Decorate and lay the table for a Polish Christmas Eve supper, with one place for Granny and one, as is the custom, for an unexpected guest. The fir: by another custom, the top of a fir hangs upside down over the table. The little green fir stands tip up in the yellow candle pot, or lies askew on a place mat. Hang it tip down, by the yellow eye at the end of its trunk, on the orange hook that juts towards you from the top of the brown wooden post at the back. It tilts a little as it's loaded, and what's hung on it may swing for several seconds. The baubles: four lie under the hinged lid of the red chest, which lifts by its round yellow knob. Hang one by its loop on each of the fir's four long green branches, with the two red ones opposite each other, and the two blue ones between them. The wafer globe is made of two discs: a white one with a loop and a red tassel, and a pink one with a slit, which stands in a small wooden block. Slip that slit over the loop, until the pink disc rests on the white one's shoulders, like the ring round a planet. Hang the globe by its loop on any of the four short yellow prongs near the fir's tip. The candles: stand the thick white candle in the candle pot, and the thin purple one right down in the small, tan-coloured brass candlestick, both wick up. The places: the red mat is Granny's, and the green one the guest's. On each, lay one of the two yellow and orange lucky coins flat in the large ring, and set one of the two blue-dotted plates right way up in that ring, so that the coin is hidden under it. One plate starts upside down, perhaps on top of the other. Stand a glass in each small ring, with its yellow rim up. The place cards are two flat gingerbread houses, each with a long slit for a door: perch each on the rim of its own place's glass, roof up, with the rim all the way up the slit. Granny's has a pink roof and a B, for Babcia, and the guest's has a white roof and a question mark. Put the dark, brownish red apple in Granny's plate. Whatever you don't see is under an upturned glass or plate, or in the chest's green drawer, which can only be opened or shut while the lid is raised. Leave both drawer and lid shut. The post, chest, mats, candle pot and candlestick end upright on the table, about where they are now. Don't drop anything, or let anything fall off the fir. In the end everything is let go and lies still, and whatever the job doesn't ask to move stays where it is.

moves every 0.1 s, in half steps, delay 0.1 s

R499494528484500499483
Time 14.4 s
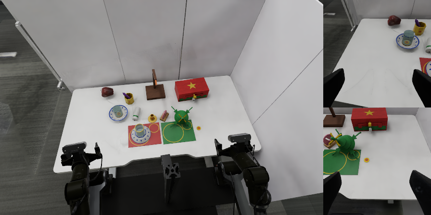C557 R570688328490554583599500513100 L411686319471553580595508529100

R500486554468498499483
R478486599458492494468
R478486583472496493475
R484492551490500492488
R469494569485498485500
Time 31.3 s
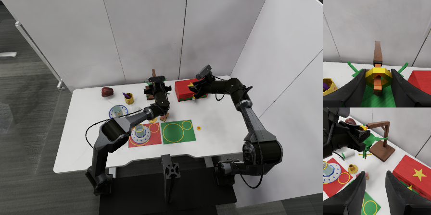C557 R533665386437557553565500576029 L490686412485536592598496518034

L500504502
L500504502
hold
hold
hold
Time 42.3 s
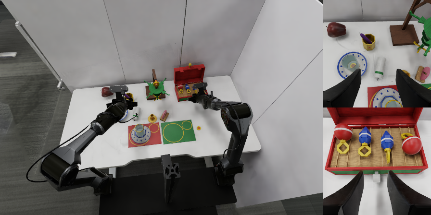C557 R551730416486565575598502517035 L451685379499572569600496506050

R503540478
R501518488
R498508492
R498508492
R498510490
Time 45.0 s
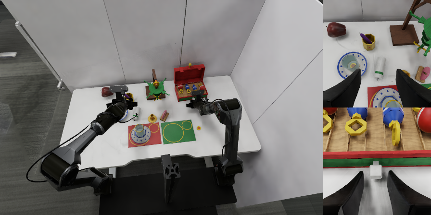C557 R550743421487564575599501517035 L451685379499572569600496506050

R499490512
R499490512
R500492508
R500496504
hold
hold
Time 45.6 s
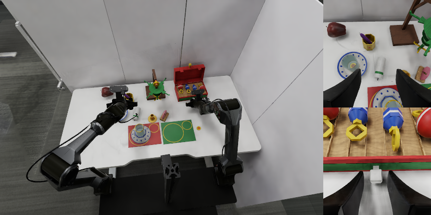C557 R549742422487563576599501517035 L451685379499572569600496506050

R500498500500498500472
R500498500500498500472
R500500500500498500485
R500500500500498500492
R500500500500500500492
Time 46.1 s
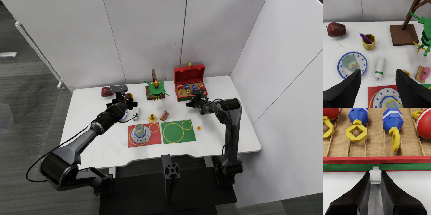C557 R549742422486563576598501517016 L451685379499572569600496506050

R498500500500500500492
R503500476
R510500452
R515502423
R518502405498500500490
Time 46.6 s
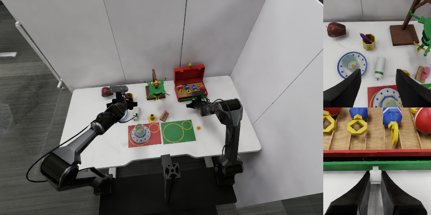C557 R550742416486563576598501518016 L451685379499572569600496506050

R518502405
R516502409
R513502423
R513502433
R510500456
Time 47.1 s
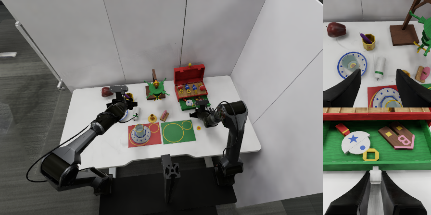C557 R554742400486563576598501518016 L451685379499572569600496506050

R505500476
R503500488
R502500492
R502500492
R502500492
R502500492
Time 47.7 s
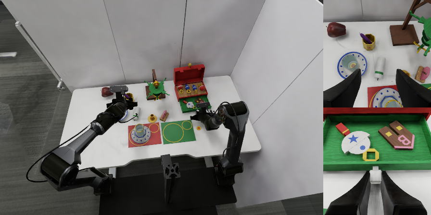C557 R554742397486563576598501518016 L451685379499572569600496506050

R502500494
hold
hold
hold
hold
R500500500500500500521
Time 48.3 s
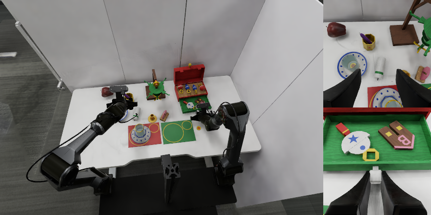C557 R554742397486564576598501518016 L451685379499572569600496506050

R500500500500500500521
R500500502500500500514
hold
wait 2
R503484488
R505466476
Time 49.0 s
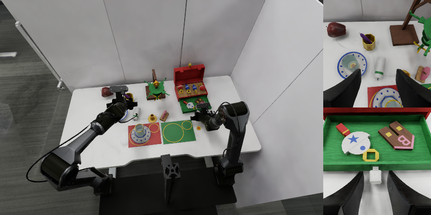C557 R554741397486563576598501518035 L451685379499572569600496506050

R507446468496510510500
R508438466489522522500
R497444482480540543500
R486456497471552559500
R471464515465560570500
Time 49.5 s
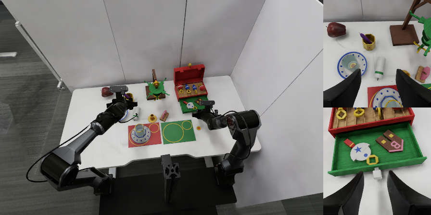C557 R554729393487566574598520499035 L451685379499572569600496506050

R461462524463560574500
R455466528459562572500
R455470528455562570500
R461482532451562562500
R469496533447566560500
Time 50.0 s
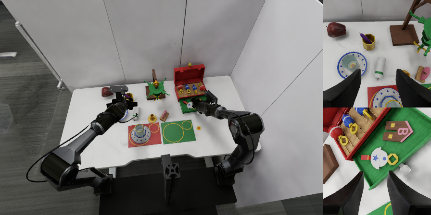C557 R547720400482576562565556449035 L451685379499572569600496506050

R481516531443570556500
R489526532444570552500
R495534530446574550495
R499538530448576550495
R499538528450578552500
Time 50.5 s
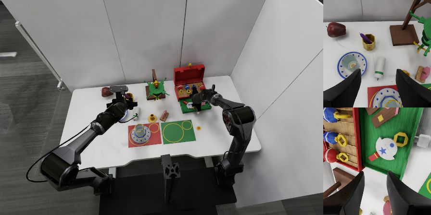C557 R543724407477588542508545411031 L451685379499572569600496506050

R497538528452578554500
R493534528454576554500
R491530526456574554500
R493522520466558545500
R495516516474542533500
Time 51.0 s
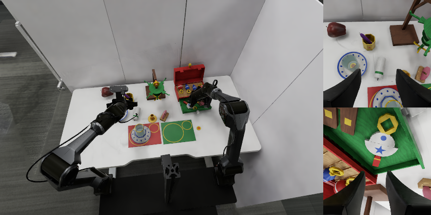C557 R542731413465588532449511415031 L451685379499572569600496506050

R500510508485522519500
R502506504490510510500
R504504500494504504500
R504504500
R504506498
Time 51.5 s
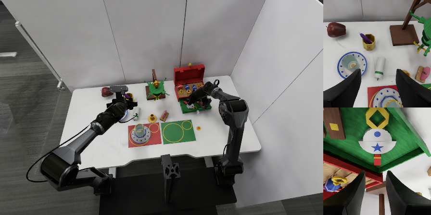C557 R541732414461587531441502419031 L451685379499572569600496506050

R504506498
R504504498
R504502500
hold
hold
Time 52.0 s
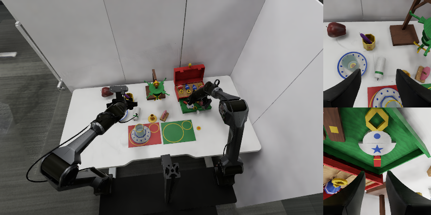C557 R541732414461587530441501420031 L451685379499572569600496506050

hold
hold
R494510500
R488520501500498500500
R484528505
R482532509
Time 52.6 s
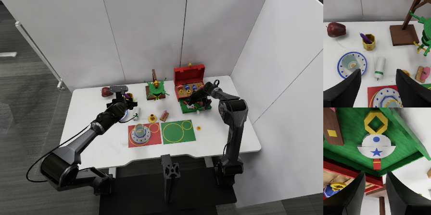C557 R541735414461588528441499420031 L451685379499572569600496506050

R479528513
R477524515
R479520513
R483516513
R485512511
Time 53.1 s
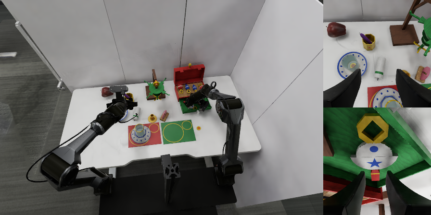C557 R539741415460588527441498420031 L451685379499572569600496506050

R488510509
R490506508
R490502506
R492498506
R492498504
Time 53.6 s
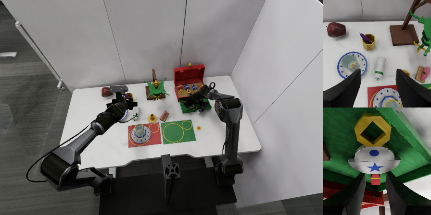C557 R538742415460588527441498420031 L451685379499572569600496506050

R492498504
R492500504
R494500504
R496500502
hold
hold
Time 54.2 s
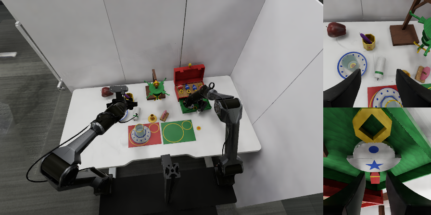C557 R537742416460587529441500419031 L451685379499572569600496506050

hold
hold
R500500500500500500469
R500500500500500500469
R500500500500498500485
R500500500500498500489
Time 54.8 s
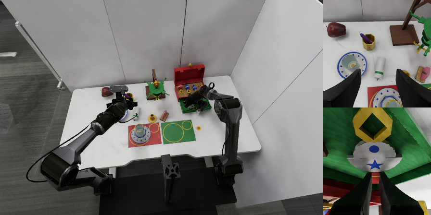C557 R537742416460587529441500419012 L451685379499572569600496506050

R500500500500500500489
R500500500500500500489
R500480498 L524514497496510498500
R500460498 L548530494490518496500
R487440485509488488490 L591558488486538491492
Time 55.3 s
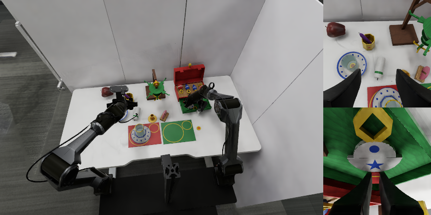C557 R537741416461587529441500419012 L453686379501573568600495503050

R475424475519474477490 L625582484482552489492
R473438469534458461490 L637598482489560487489
R479462467544450450490 L639606484495560486493
R495478482552446446490 L624614496510552490488
R506480498556442446490 L614620507522542493491
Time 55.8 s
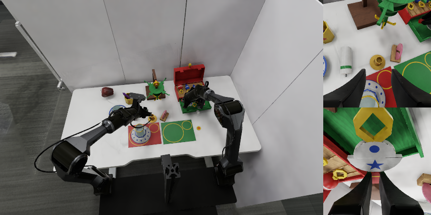C557 R532731411473588539468530410012 L478707376530577556594487467032

R510476510558438449490 L596600510524530493491
R507480512542458466490 L563578513526514503495
R501478512544456466490 L553584520534502510500
R497476512548448464490 L541576520530494511500
R491474512554436458490 L536566512524492511500
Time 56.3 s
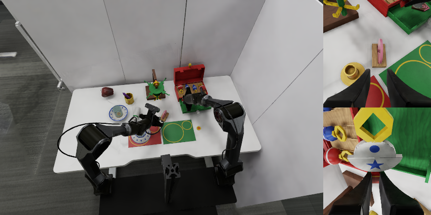C557 R533728413479579557511560421012 L493728378536568564589495455023

R484472509556430458490 L522532505514496507500
R476470505556426460490 L514508505510498502500
R466470496556424464490 L508494508506500498500
R460470488556422464490 L508492506
R461472478553422468490 L508494504
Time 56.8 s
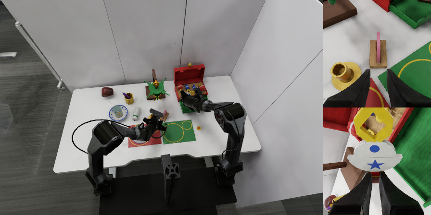C557 R527725413465563569559572464012 L495733378533566567590500456023

R461472470553420468490 L508494506
R460474458553420472490 L506494504
R456476446551418474490 L506496502
R459478436551418476490 L504498500
R463478430551418476490
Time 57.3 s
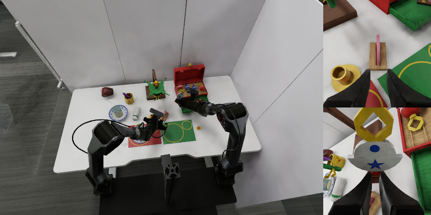C557 R518721405438549561575561527012 L496732379533565568590500456023

R469478425553418476490
R476478421553418478490
R485476423555422478490
R493474426557426479490
R501478444547442482490
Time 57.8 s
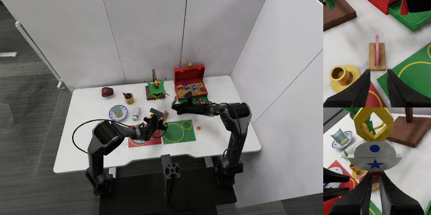C557 R513718390417543536551530580012 L496732379534565568590500456023

R504482460535458486490
R505488476520478493490
R504488490512488497490
R504488496506496500490
R502488496
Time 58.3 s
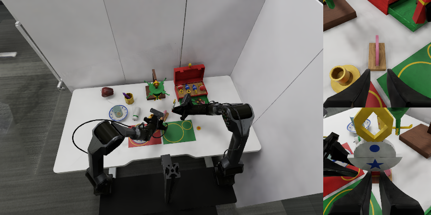C557 R513718385415544528537515592012 L496732379534565568590500456023

R502488498
R502488498
R502492498
R502496498
hold
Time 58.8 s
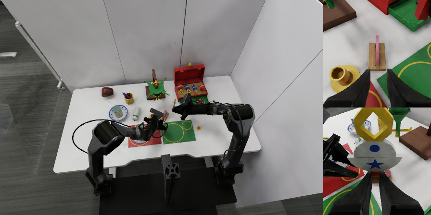C557 R513716385414543528537514592012 L496732379534565568590500456023

hold
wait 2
L504504510500496502500
L507508520500494502500
L509514528500494502500
L507522528
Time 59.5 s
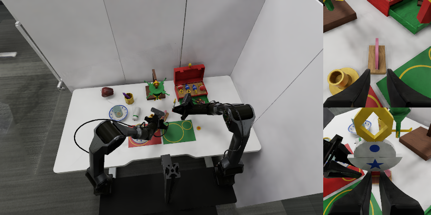C557 R513716385414543528537514592012 L498733381532564569591500458023

L505524526
L503524524
L501520522
L501518518
L499516514
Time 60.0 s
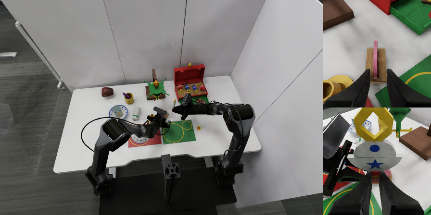C557 R513716385414543528537514592012 L500738385532565569591501458023

L497512514
L496506510
L494500508
L494498508
L494498508
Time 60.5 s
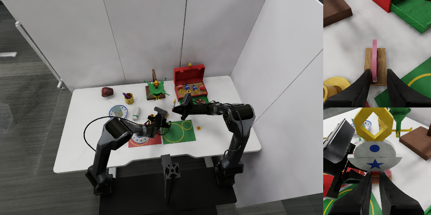C557 R513716385414543528537514592012 L501740386532566568590501457023

L494498506
L494500504
L496500502
hold
hold
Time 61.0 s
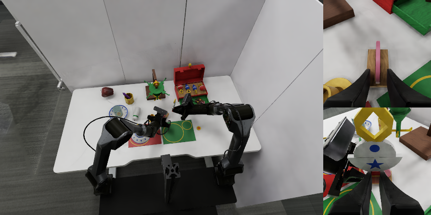C557 R513716385414543528537514592012 L500739387531565569591500458023

hold
hold
L500500500500498500477
L500502500500498500477
L500502500500498500491
hold
